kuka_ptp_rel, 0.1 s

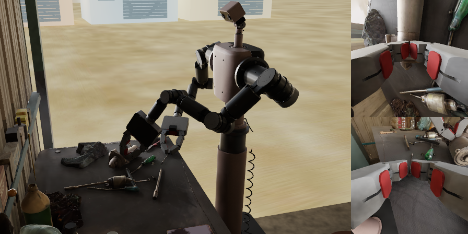R joints -110 54 -148 107 -29 1 -152, 342 -45 20, 40 84 -38, 90 -43 0, 12. L joints -130 -105 148 -70 -16 70 69, 576 16 54, 42 -40 -82, -59 56 -58, 11. Torso joints 90. Base. Camera 752 1659 856, -24 -91 -34, -97 26 0

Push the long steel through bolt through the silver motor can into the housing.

R: PTP_REL {A1 0.11, A2 -0.03, A3 0.01, A4 0.00, A5 0.01, A6 0.07, A7 0.02}
R: GRIP(12.5)
L: GRIP(10.7)
